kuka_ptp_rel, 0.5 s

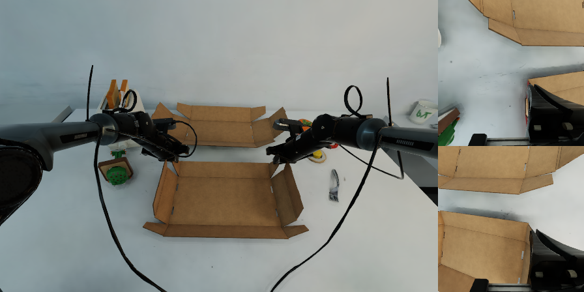R joints 12 105 -70 16 33 -6, 422 -171 75, 39 23 -89, 12 -97 -20, 3. L joints -12 109 -75 -14 35 1, 435 162 65, 37 -23 -90, -15 -97 19, 3. Camera 15 32 512, 73 -2 -68, -1 -100 2

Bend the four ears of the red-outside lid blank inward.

R: PTP_REL {A1 9.93, A2 2.01, A3 -2.97, A4 -28.06, A5 7.19, A6 32.61}
R: GRIP(0.0)
L: PTP_REL {A1 -9.31, A2 1.64, A3 -2.30, A4 27.16, A5 6.03, A6 -30.69}
L: GRIP(0.0)
